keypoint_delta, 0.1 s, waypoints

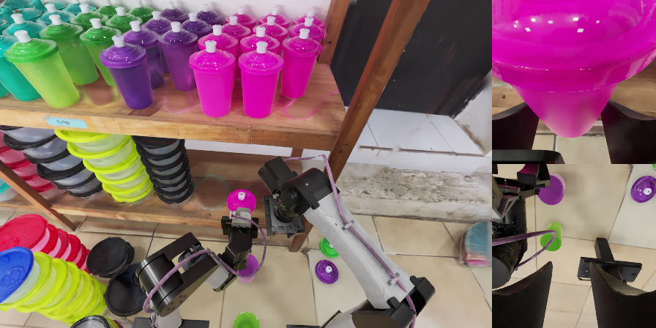R 113 605 275, -4 97 24, 100 2 9, 45. L 6 763 404, 5 12 99, 100 -1 -5, 70. Camera 849, 2 75 66, 100 -3 0

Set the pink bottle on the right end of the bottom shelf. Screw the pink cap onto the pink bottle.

R499498506499501504508500502 L528503597485504493568499501
